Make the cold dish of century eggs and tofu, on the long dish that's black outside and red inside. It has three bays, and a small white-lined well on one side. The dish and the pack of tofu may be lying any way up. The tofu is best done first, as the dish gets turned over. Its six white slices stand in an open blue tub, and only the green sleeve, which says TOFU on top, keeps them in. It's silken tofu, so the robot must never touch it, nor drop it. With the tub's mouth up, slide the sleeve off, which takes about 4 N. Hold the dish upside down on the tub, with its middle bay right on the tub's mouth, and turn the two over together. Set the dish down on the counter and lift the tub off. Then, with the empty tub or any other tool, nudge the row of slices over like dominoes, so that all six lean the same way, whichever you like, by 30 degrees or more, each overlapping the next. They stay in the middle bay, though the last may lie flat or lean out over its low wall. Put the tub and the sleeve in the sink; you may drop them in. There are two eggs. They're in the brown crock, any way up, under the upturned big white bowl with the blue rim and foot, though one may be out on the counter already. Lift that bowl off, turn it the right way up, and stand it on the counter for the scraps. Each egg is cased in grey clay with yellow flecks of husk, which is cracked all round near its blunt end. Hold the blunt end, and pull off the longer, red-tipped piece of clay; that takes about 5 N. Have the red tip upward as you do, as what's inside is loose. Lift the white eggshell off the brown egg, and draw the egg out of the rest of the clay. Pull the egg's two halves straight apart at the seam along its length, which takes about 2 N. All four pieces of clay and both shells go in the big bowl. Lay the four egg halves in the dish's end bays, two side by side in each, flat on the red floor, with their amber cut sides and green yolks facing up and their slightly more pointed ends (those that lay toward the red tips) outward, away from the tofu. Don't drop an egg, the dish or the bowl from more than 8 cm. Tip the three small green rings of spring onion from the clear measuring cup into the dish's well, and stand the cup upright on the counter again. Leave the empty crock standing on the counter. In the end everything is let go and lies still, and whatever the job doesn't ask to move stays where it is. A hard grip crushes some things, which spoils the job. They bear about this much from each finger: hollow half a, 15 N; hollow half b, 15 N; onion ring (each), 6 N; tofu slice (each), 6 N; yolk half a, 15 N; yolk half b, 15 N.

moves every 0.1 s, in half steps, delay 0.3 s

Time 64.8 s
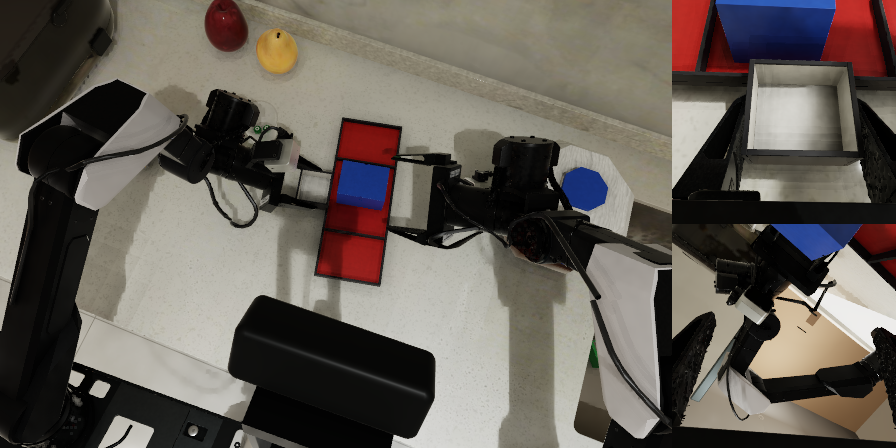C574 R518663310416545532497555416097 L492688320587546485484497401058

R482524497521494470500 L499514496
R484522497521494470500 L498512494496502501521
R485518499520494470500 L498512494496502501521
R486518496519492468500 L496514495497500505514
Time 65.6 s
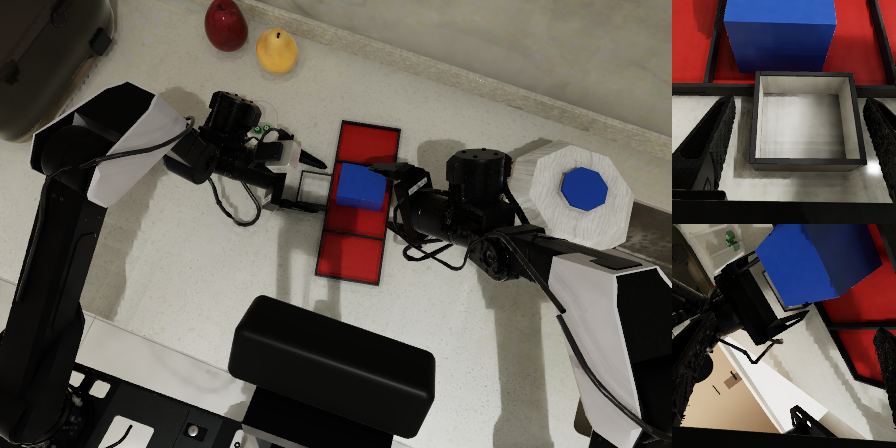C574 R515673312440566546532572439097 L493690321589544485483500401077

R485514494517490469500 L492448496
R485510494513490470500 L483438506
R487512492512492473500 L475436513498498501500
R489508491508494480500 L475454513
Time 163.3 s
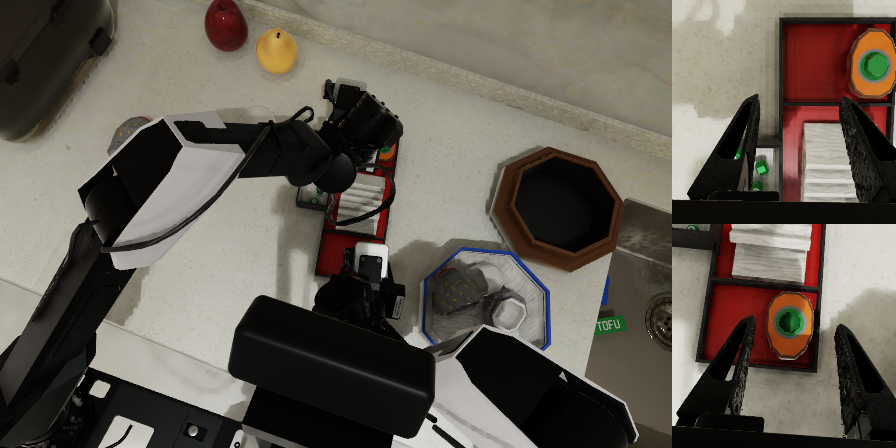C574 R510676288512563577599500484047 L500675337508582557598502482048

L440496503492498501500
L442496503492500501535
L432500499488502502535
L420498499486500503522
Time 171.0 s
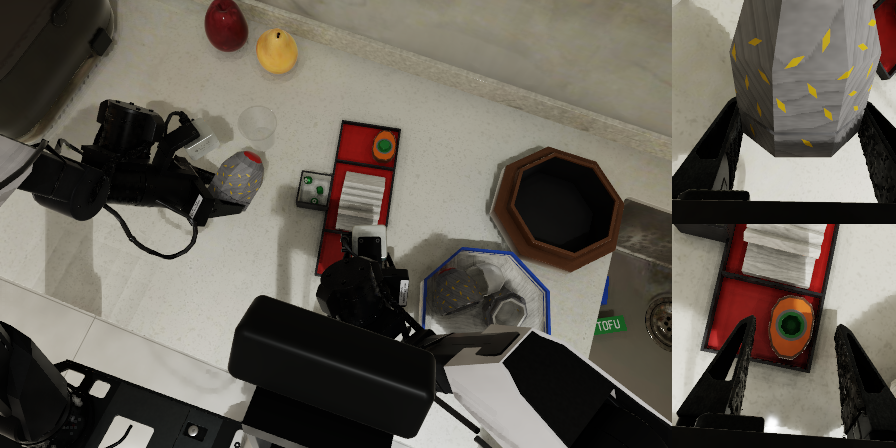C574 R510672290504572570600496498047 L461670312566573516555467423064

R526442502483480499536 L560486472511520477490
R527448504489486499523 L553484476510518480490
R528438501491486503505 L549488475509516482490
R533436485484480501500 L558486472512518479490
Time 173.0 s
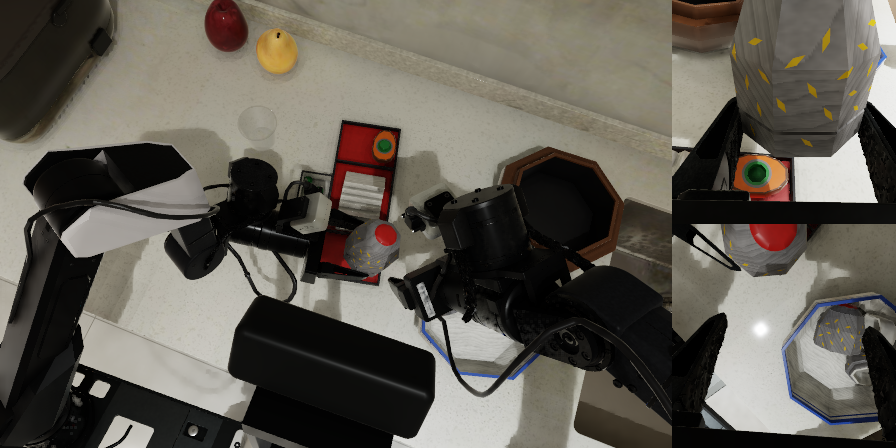C574 R525640279478592534590506543082 L512662287596516479482485403064

L528486489508508487490
L523486492507508489490
L517486494505506490490
L515486495506504492490
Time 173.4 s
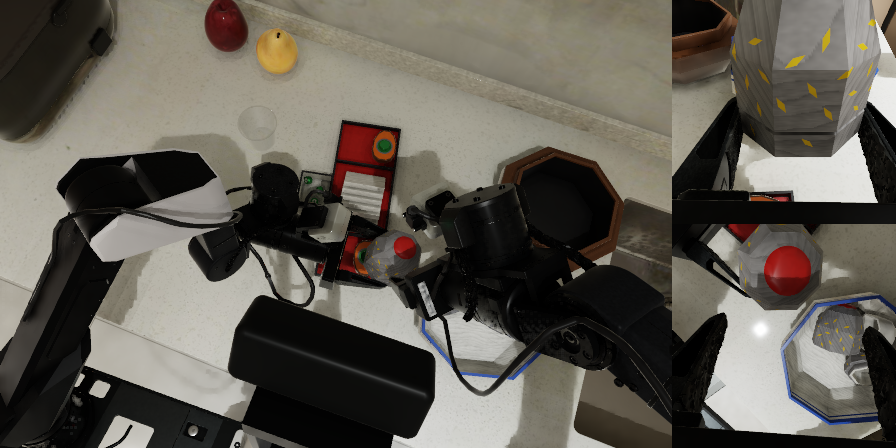C574 R525640279478592534590506543082 L519661284596510473473491404064

L515488495506504492490
L517488494506506492490
L517488494506506492490
L511490496502504493490
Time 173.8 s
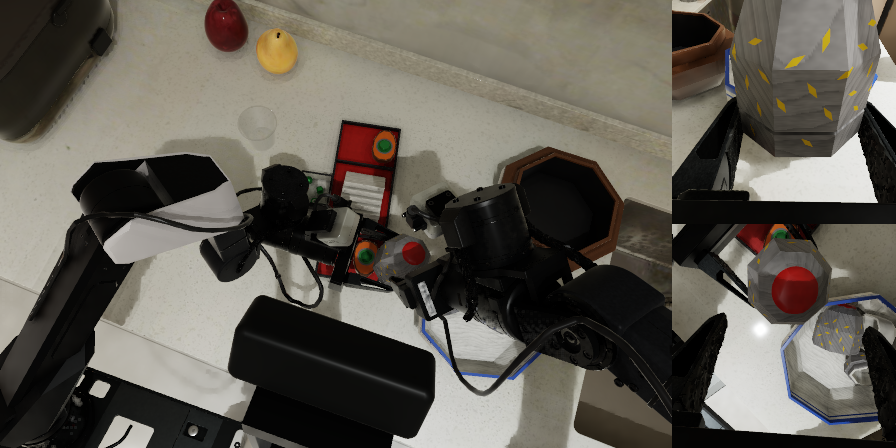C574 R525640279478592534590506543082 L522660282595507470470495405064

L506490498
L502490499
L503488501
L503488501
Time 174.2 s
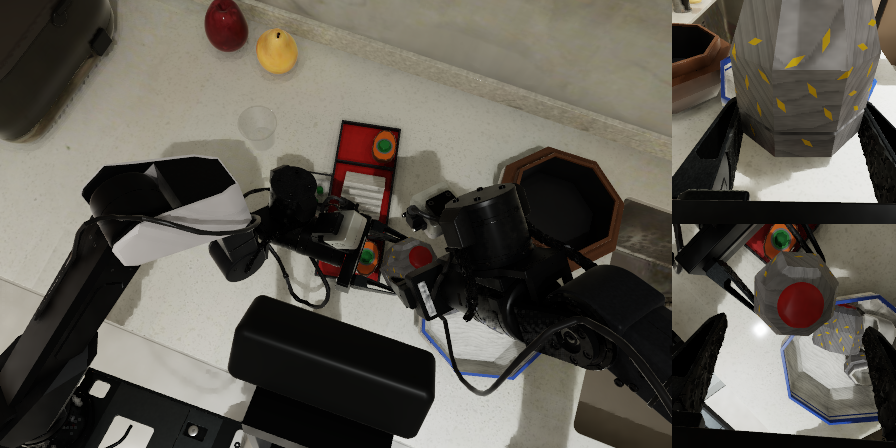C574 R525640279478592534590506543082 L524660281594504467467497406064

L503490501
L501492502
L500494500
hold
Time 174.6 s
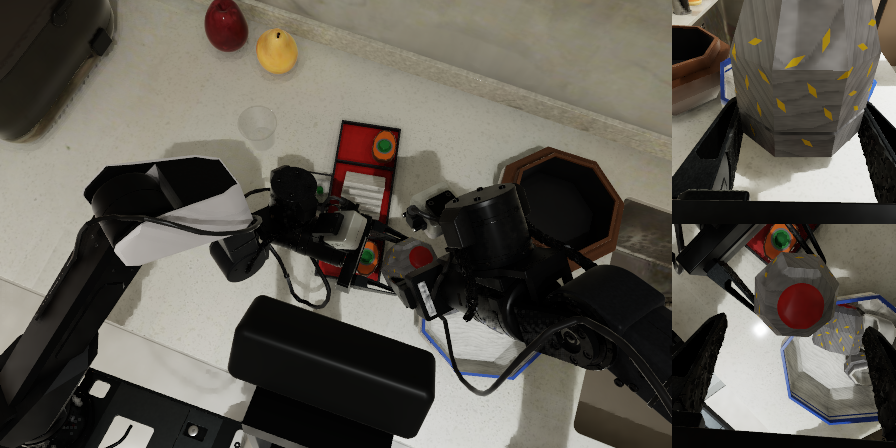C574 R525640279478592534590506543082 L524660281594504467467498406064

hold
hold
hold
R499506503
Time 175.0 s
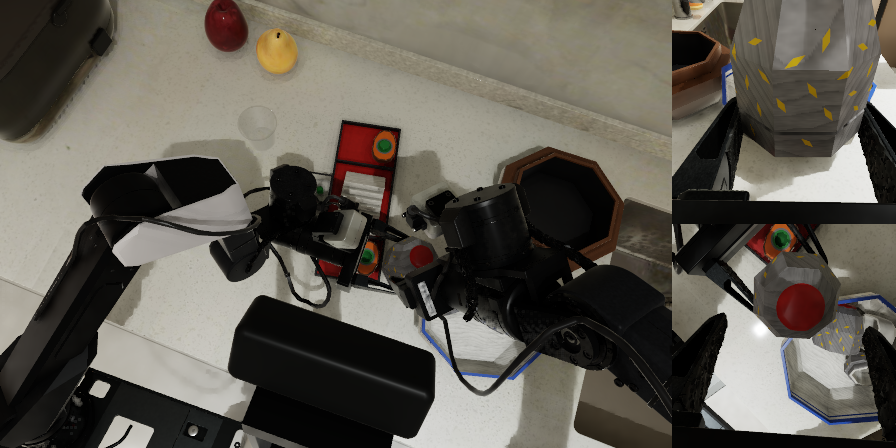C574 R525640279478592534590506543082 L524659281594503467467498406064

R497512503499500503500
R494526508
R494538513496498501500
R491550511494498500500
R490552514494498502500
R491544509
R496536508
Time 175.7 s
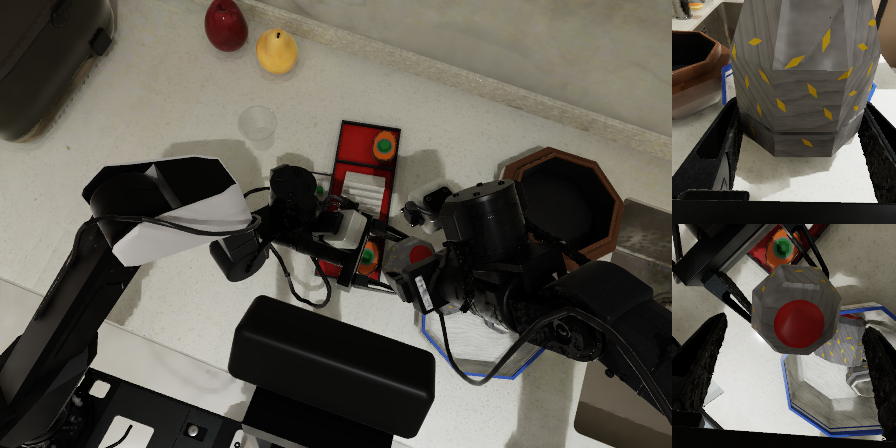C574 R524643281476591534590508543082 L524659281594503467467498406064

R497524503
R497514499
R499508498497500499467
R499506498498500501467
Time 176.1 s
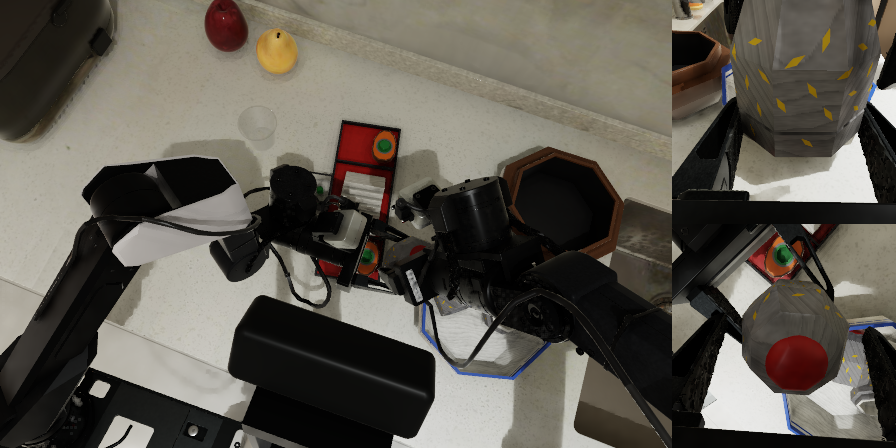C574 R523650284474591532589509544082 L524659281594503467467498406064

R499504498500500500480
R499504498499500498487
R499504498500500500487
R499502498500500500487
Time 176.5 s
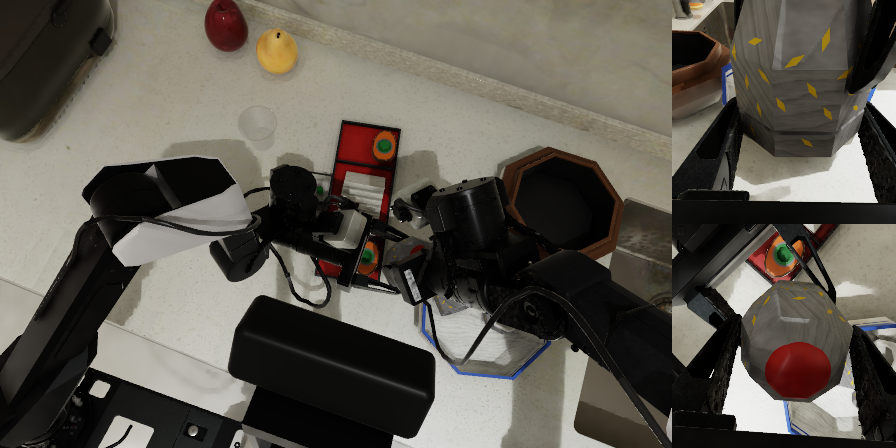C574 R522651284474591532589510544064 L524659281594503467467498406064

hold
hold
R499498498
R500494500
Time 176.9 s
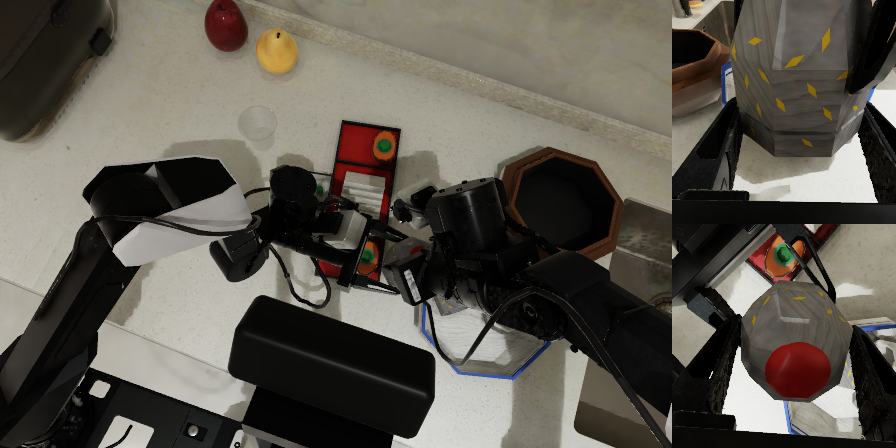C574 R522651284474591532589510544064 L524659281594503467467498406064

R502486499
R502478499
R504470501
R505464503 L499502504
R505452503 L499508503
R506440504 L498510501
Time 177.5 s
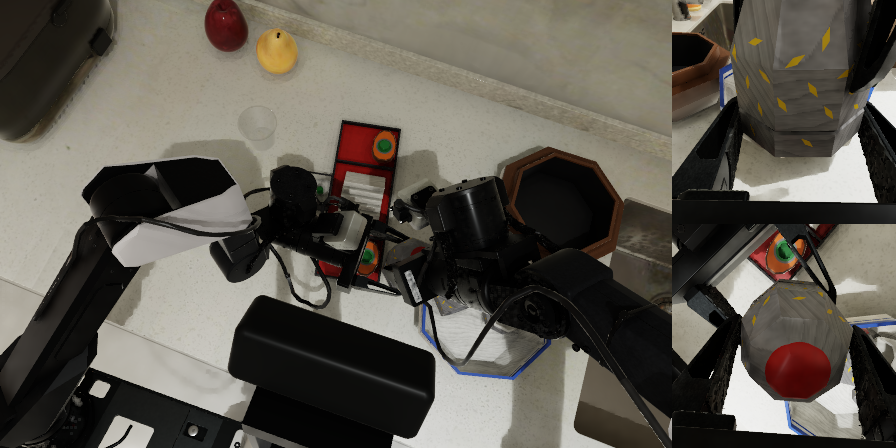C574 R523650283475592530589510544064 L524658281594502466466499406064

R506432504 L499514503
R505430503 L499512503
R502448506
R499462504 L500492500
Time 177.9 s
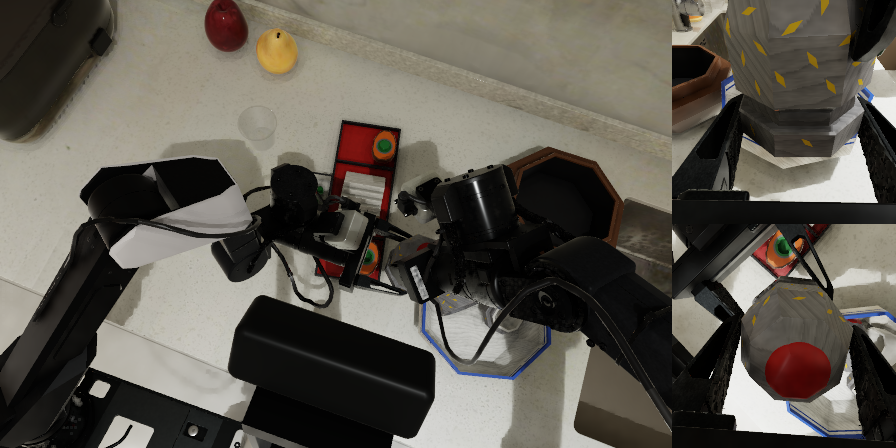C574 R524644283476593529589509544064 L525657281594501466466500406064

R499478503 L500492500
R499486503 L500494500
R498492501
R499492503
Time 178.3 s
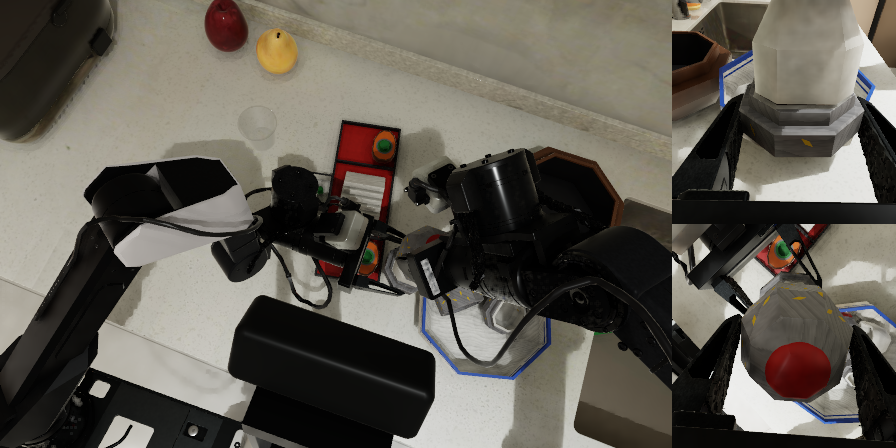C574 R525636283475592530589509544064 L525659281594503466466498406064

R499492503
R498492501
R498492501
R499494503
R501496502
hold
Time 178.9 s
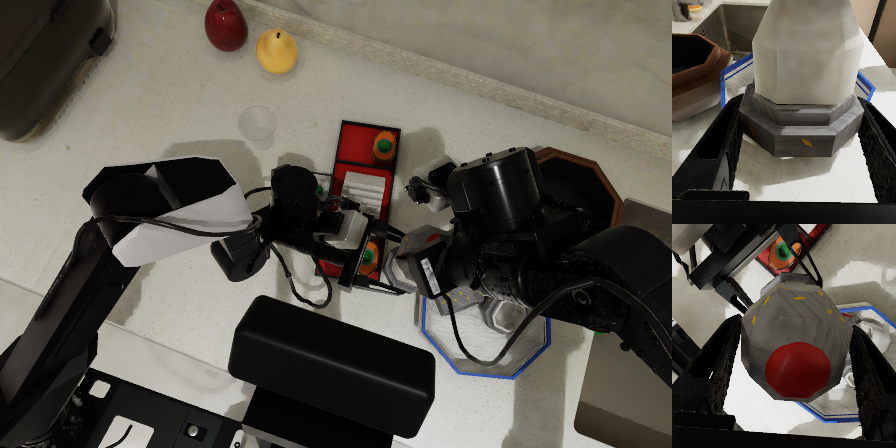C574 R524635283475592531589509544064 L524658281594502466466499406064

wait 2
R516498492497502499490
R530496484495504497490
R552498474492508496490
R567502467490510495490
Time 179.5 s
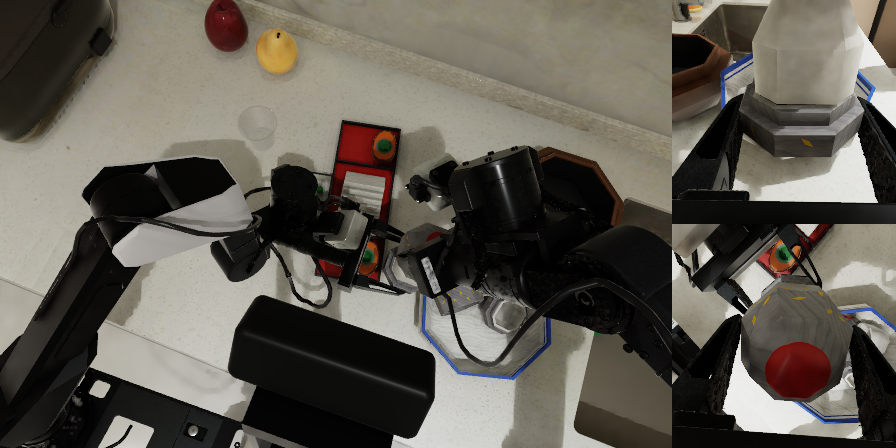C574 R524634283475592531589510544064 L524658281594502466466499406064

R568504465490512495490
R562514465490512495490
R560526459487514494490
R559534457485514492490
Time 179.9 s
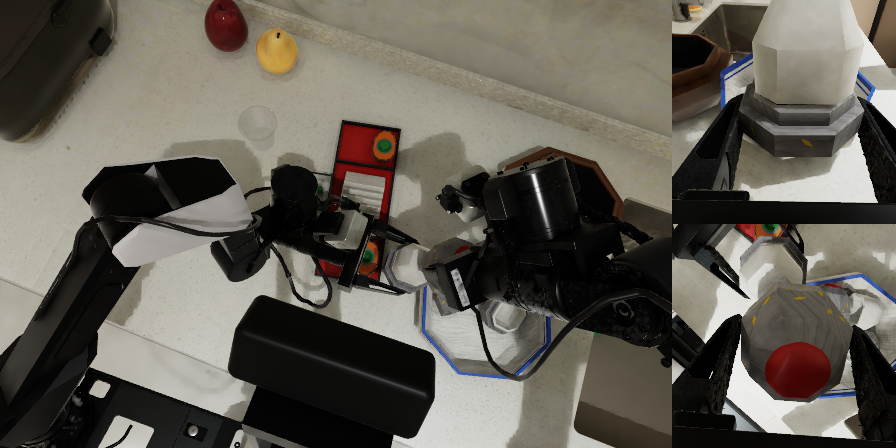C574 R534635278479594527592509539064 L524658281594502466466499406064

R539522472491510497490
R525532475492510496490
R523550469491510497490
R528564459485512494490
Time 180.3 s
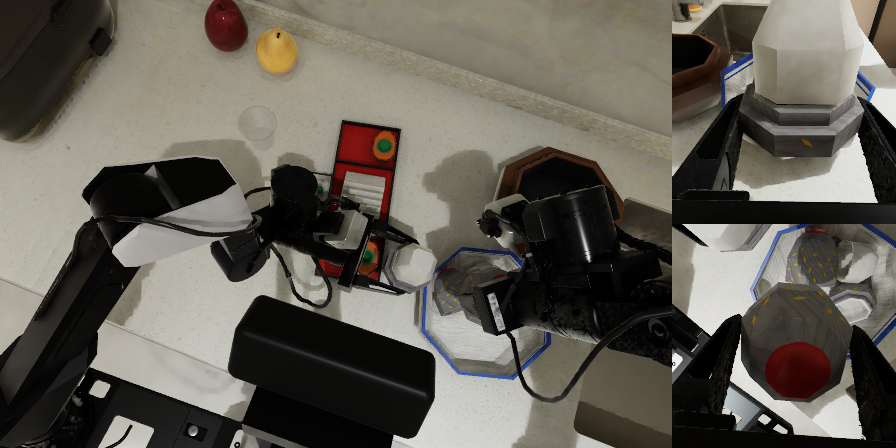C574 R544639271485597520595509531064 L524658281594502466466499406064

R523542473490510495490
R512546479493508498490
R506560479493508498490
R507570470490508495490
